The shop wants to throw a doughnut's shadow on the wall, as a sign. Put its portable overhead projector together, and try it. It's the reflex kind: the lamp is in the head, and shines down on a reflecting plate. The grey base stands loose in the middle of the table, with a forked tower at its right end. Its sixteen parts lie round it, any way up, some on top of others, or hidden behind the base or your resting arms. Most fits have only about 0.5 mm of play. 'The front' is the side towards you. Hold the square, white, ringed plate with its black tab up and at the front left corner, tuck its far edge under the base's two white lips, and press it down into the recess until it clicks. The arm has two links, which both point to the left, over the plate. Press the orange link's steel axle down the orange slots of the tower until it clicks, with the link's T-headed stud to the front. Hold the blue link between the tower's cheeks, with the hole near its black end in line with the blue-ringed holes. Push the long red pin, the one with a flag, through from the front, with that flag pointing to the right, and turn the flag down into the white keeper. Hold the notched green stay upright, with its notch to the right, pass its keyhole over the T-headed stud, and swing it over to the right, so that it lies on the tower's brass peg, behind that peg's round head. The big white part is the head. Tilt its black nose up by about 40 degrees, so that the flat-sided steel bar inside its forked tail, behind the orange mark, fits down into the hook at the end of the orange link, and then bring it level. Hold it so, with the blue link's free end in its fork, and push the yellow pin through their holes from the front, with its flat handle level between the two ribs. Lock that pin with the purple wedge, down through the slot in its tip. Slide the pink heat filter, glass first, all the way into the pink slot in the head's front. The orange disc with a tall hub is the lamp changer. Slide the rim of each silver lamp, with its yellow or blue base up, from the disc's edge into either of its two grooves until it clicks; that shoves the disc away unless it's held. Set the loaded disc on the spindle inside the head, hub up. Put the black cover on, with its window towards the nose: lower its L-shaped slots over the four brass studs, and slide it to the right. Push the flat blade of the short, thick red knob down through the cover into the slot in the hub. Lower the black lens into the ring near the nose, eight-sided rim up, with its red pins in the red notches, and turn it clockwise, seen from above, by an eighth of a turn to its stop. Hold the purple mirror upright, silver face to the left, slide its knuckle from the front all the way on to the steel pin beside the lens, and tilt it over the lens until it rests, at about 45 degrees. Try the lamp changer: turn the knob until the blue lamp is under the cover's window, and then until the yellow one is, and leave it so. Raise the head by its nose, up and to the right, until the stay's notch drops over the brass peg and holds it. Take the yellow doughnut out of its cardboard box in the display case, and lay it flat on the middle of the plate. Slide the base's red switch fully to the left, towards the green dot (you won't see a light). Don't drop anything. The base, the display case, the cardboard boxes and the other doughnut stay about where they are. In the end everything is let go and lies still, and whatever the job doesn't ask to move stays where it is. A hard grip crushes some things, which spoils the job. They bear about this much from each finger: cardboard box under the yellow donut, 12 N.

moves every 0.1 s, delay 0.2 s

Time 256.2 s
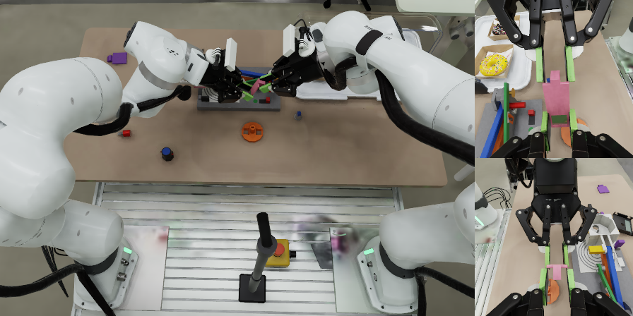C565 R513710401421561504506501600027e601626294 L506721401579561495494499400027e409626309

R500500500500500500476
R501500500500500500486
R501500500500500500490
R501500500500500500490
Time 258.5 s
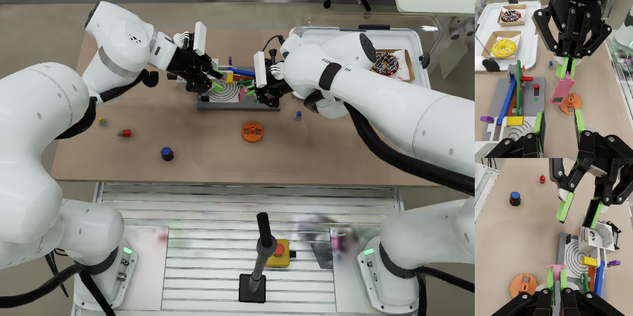C565 R502717399433571521489463592010e598626292 L484710403575566496499495400041e405626297

R479513500515495489490 L469498500496497506500
R479513499514495489490 L469499500497497506500
R480513500514495490490 L471499500497497506500
R480514502514495489490 L471499500497497506500
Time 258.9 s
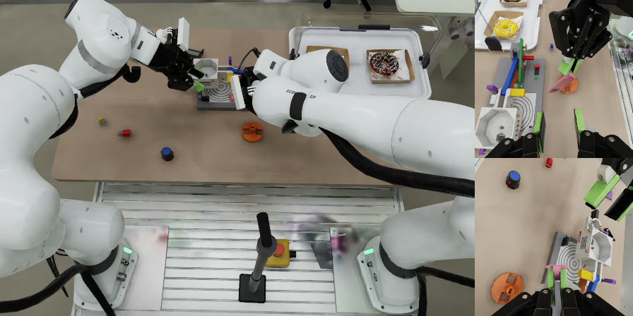C565 R494722399442575531474447581010e594626297 L471710403570572496504490401041e404627293

R481513501513496489490 L471500500497497506500
R488508500508498493490 L483499500498498503500
R489506500507498494490 L484498500498498503500
R490504500506497495490 L490500501
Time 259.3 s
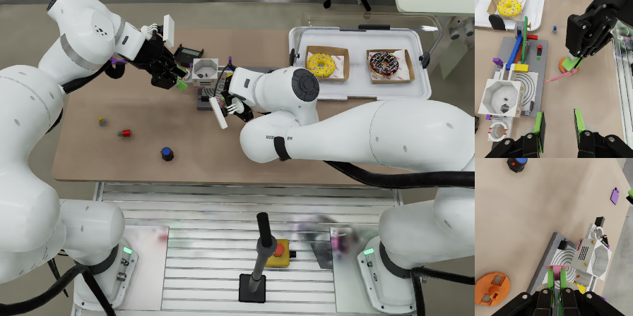C565 R487727399451577541460439568010e589627302 L460710404564576496509487401041e404627291

R487507500508497493490 L482499501499498504500
R490505500506498495490 L489499499
R485508499508497493490 L483499499499498503500
R481509499511495490490 L479499500498497504500
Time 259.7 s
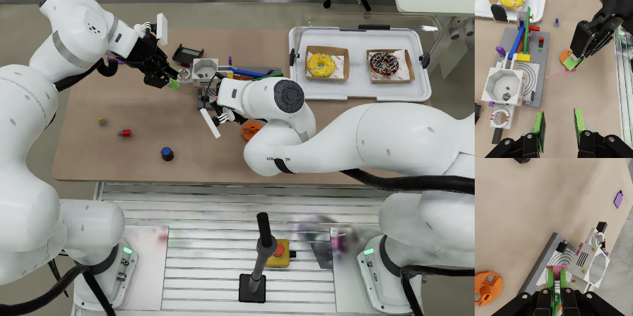C565 R483730399457577546451437560010e583629301 L455709404562579496511486402041e404627290

R478512500513495487490 L472500501497497505500
R478512499512495487490 L473498500497497505500
R476510499511494487490 L475499500498497505500
R478511502511494487490 L476499501498497505500
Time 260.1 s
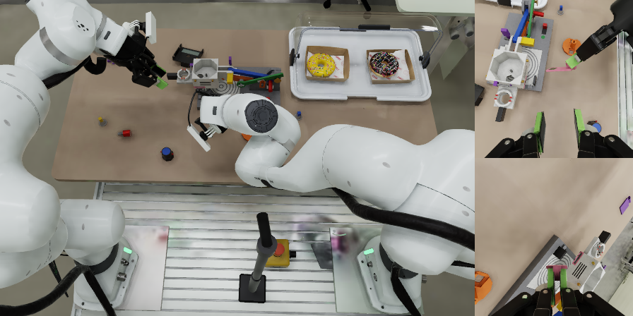C565 R475735398467576557434439543010e568636292 L444709405557582496517484403041e404627289

R479512504512495487490 L477498500498497504500
R478512504511495487490 L477498501498497504500
R484508505510495486490 L478499500498497505500
R490503506510495485490 L479499500498497505500
